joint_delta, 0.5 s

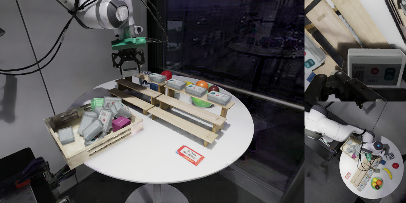R joints -16 24 31 -102 -15 129 -33, 660 151 175, 10 4 -99, -83 56 -7, 77. Camera 200 -490 453, 60 64 -49, 73 -69 -1

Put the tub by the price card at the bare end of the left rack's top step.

R644598424675477432888461
